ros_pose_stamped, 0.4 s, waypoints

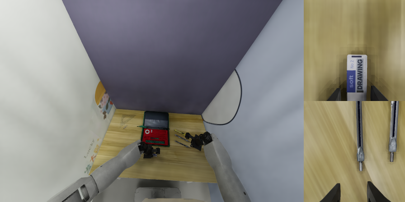R 444 -270 107, 13 23 -97, 88 -48 1, 26. L 389 61 16, -3 -42 -91, -100 8 0, 29. Base. Camera 157 61 944, 69 1 -73, 1 -100 0
right_pose: {position: {x: 0.4436, y: -0.2695, z: 0.1074}, orientation: {x: -0.853, y: -0.504, z: -0.116, w: 0.064}}
right_gripper: {position: 0.0257}
left_pose: {position: {x: 0.3891, y: 0.0607, z: 0.0161}, orientation: {x: 0.661, y: -0.719, z: 0.146, w: 0.158}}
left_gripper: {position: 0.0286}
base: {forward: 0.0000, left: 0.0000, turn_left: 0.000}

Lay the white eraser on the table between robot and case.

right_pose: {position: {x: 0.4436, y: -0.2695, z: 0.1072}, orientation: {x: -0.854, y: -0.504, z: -0.116, w: 0.064}}
right_gripper: {position: 0.0273}
left_pose: {position: {x: 0.3894, y: 0.0580, z: 0.0401}, orientation: {x: 0.660, y: -0.719, z: 0.144, w: 0.162}}
left_gripper: {position: 0.0293}
